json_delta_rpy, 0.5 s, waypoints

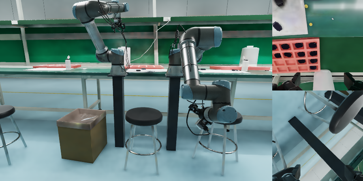R -487 -331 569, 91 19 -38, 13 73 68, 88. L 376 320 1158, 48 0 -88, 1 100 0, 88. Camera -1438 -62 949, 97 10 -24, 11 -99 0

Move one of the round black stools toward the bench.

{"right": {"position": {"x": 7.4, "y": 116.1, "z": -237.0}, "rotation": {"roll": -24.8, "pitch": 2.5, "yaw": 18.6}}}
